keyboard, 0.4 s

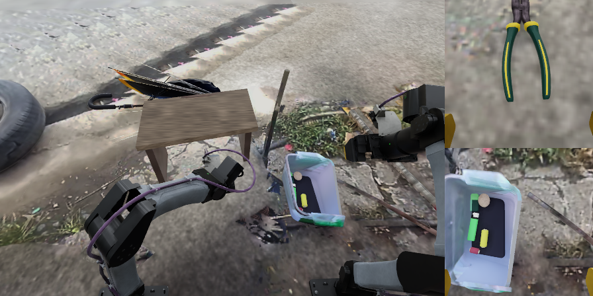R 394 504 394, -2 89 46, 100 1 2, 93. L -41 735 445, -11 77 62, 99 2 15, 93. Camera 817, 0 77 63, 100 0 0

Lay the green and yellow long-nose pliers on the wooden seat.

L> d4 f10 w7 i1
